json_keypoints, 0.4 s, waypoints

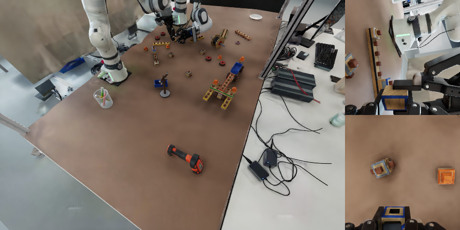R 208 -25 127, 24 2 -97, -77 62 -18, 32. L 218 -16 122, -60 -78 -16, -24 -1 97, 32. Camera 821 -1087 765, -29 48 -83, 87 49 -2
{"right": {"points": [178.5, -27.6, 243.7, 227.4, -41.3, 132.0, 187.8, -9.4, 122.7]}, "left": {"points": [290.6, 77.5, 141.3, 212.2, -16.7, 147.2, 224.7, -16.0, 97.0]}}

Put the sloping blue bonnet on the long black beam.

{"right": {"points": [178.4, -27.4, 243.7, 233.5, -46.3, 133.5, 181.6, -4.4, 121.2]}, "left": {"points": [290.9, 78.3, 141.9, 216.1, -15.7, 132.9, 220.9, -15.4, 113.2]}}
